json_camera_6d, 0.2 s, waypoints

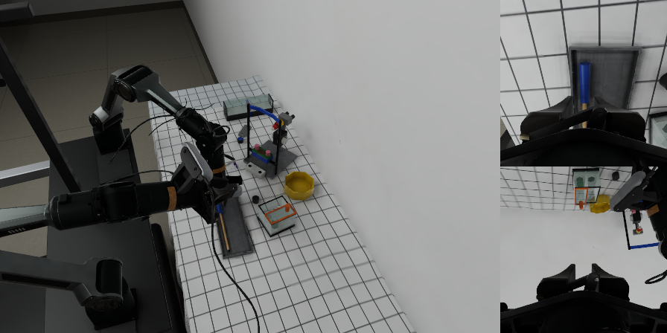R -52 46 715, 75 -6 66, -52 -68 52, 23. L -92 107 997, 3 81 59, 97 -16 17, 24. Camera 836, 0 -69 -72
{"right": {"position": [-0.052, 0.046, 0.715], "rotation": [-0.419, 0.732, 0.537, -0.519, -0.678, 0.520], "gripper": 0.023}, "left": {"position": [-0.092, 0.107, 0.997], "rotation": [-0.232, -0.570, 0.788, 0.972, -0.159, 0.172], "gripper": 0.024}}

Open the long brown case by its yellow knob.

{"right": {"position": [-0.052, 0.046, 0.715], "rotation": [-0.420, 0.732, 0.537, -0.519, -0.679, 0.519], "gripper": 0.024}, "left": {"position": [-0.087, 0.055, 1.004], "rotation": [-0.403, -0.526, 0.749, 0.912, -0.299, 0.280], "gripper": 0.025}}
